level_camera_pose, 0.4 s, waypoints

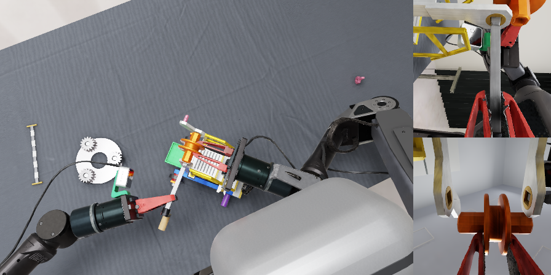R -10 628 123, -93 -2 35, -35 0 -94, 19. L -81 663 26, 96 -1 27, -1 -100 0, 9. Camera 923, 0 97 23, 100 0 0
R498657281407498535465500406019 L480666256596499527499400500009

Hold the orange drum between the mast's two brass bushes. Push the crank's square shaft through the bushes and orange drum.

R499655281407500536464501407000 L480666256596499527499400500000
